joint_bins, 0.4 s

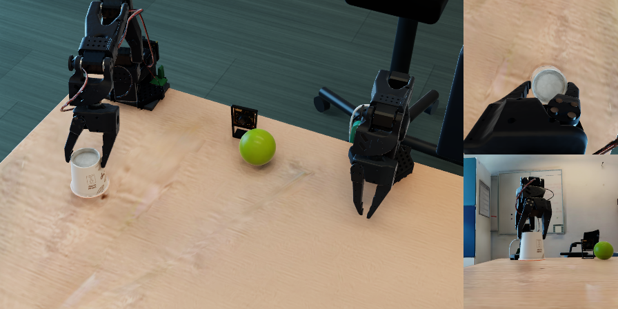R joints -16 1 5 63 -88, 242 61 78, 33 9 -94, 26 -96 0, 47. Camera 997 596 933, -68 -27 -68, -37 93 0

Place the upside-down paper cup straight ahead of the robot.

153 127 133 125 127 96
